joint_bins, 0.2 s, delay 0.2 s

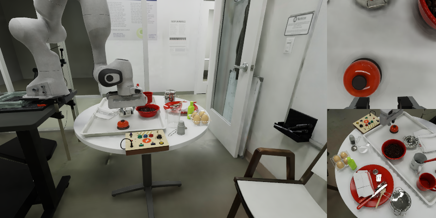R joints -32 44 2 -135 -52 179 -27, 409 -155 98, 2 0 -100, 100 5 2, 29. Camera 441 -1025 441, 18 92 -35, 98 -19 0

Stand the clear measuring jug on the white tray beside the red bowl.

119 132 141 141 135 117 114 101
